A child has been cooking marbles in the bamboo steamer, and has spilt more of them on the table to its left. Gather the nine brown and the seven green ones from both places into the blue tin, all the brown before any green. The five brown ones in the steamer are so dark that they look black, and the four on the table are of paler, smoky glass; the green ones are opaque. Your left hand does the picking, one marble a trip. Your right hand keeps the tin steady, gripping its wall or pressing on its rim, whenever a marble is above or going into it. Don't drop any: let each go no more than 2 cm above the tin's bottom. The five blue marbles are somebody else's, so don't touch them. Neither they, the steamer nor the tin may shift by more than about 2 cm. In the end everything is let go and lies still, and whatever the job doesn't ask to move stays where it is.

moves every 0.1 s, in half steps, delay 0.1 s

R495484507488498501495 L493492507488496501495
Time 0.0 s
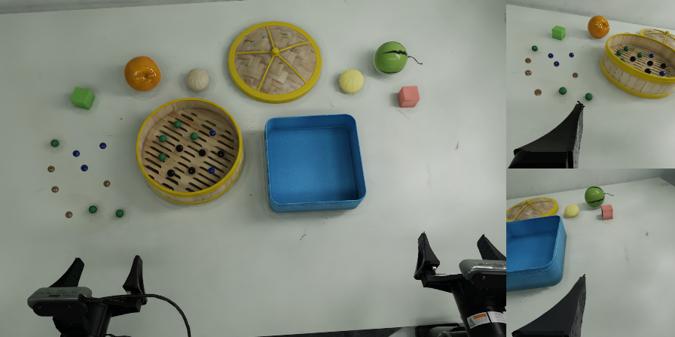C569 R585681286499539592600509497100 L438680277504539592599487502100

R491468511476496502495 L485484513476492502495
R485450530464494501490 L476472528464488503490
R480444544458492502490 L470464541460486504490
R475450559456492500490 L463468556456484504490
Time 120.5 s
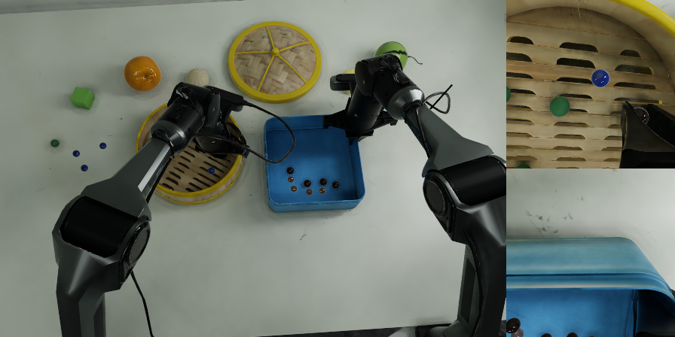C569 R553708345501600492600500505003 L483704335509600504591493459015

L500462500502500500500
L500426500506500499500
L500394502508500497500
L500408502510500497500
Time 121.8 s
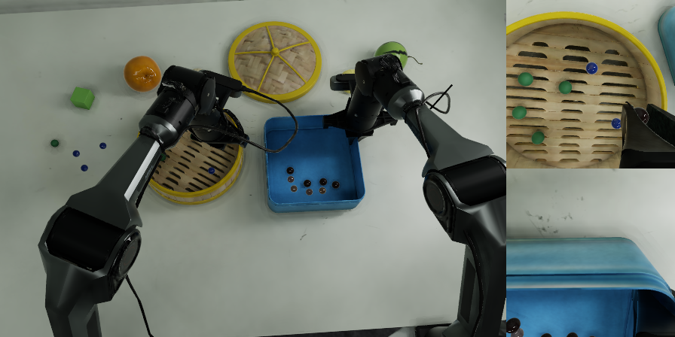C569 R553708345501600492600500505003 L483690335511599506591493458015

hold
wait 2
L522494496502498500500
L543486492504496500500
L569484486506494499500
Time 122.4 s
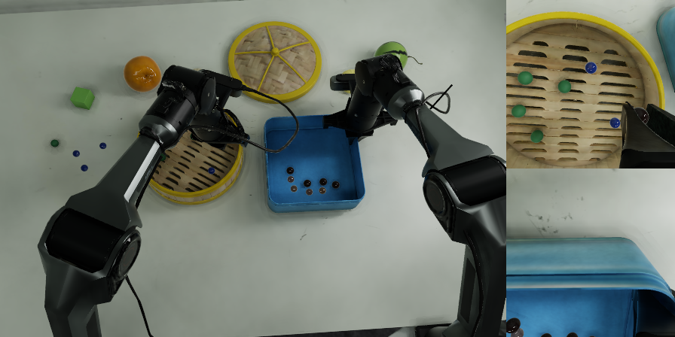C569 R553708345501600492600500505003 L484690335511599507591493460015

L585488482506492499500
L585494482506490499500
L585500482506486501500
L585510482506482501500
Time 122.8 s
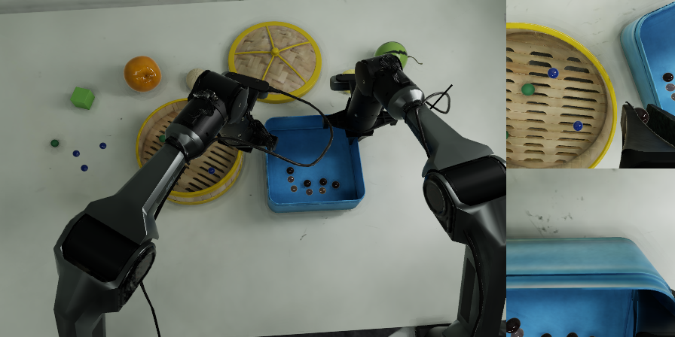C569 R553708345501600492600500505003 L497686332512599511593493464015

L581516483504480504500
L579522485504480504500
L577528485504480504500
L573542485504480504500
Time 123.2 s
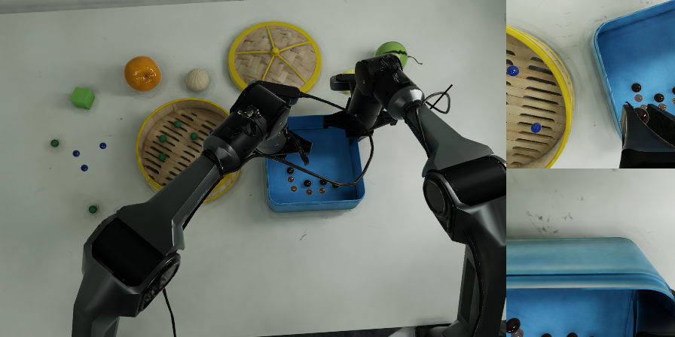C569 R553708345501600492600500505003 L511687329510598516596495474015

L571554485502480504500
L559568489501482506500
L547572492501484506500
L530558495501488506500
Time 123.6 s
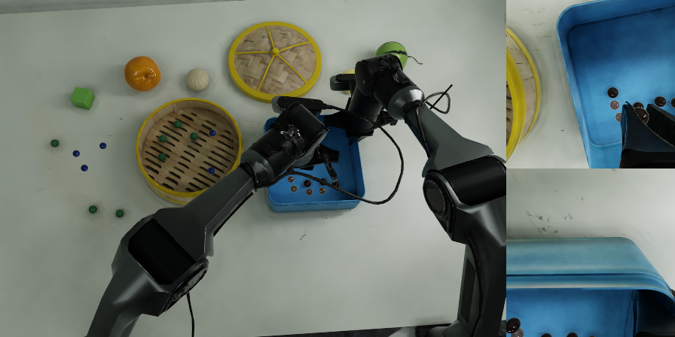C569 R553708345501600492600500505003 L521694326506598518599497485015

L520554498500492504500
L516548503500496504500
L516546505
L514544503500498504500
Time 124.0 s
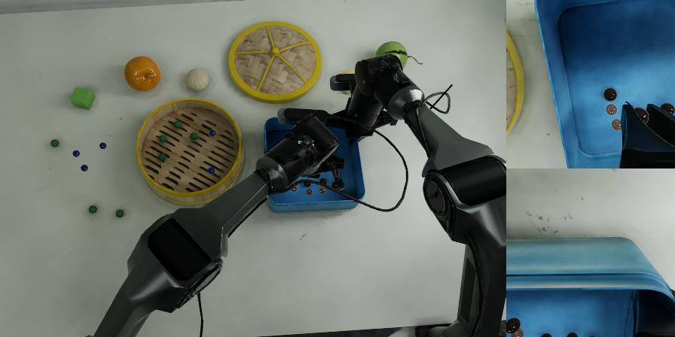C569 R553708345501600492600500505003 L524701325502599517600500490015

L514536503
L512530503
L508528503
L508528503
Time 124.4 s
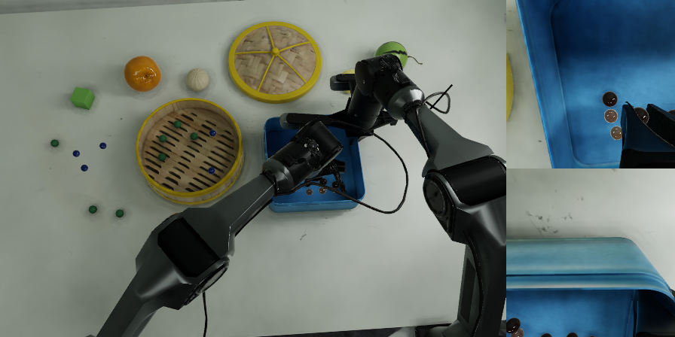C569 R553708345501600492600500505003 L525706325500599516600501492015

L506532503
L506536499
L504534498
L502528498500502502514
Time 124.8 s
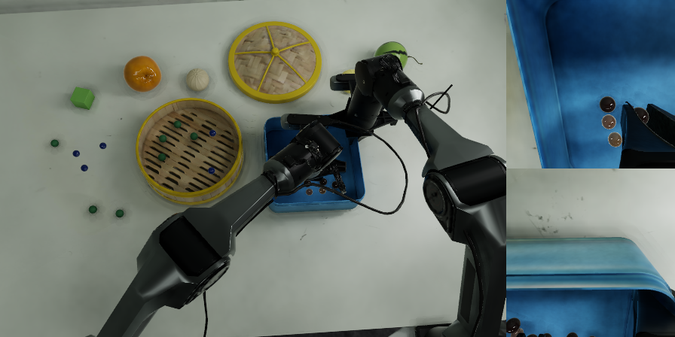C569 R553708345501600492600500505003 L525707326501599517600500492015

L502522498500502502507
L502520498
L502520498
L502520498
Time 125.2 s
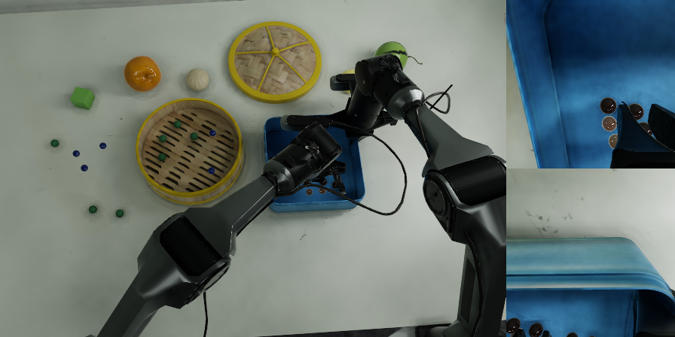C569 R553708345501600492600500505003 L525708326501599517600500492022

L502518498
L502512498
L502506500
hold
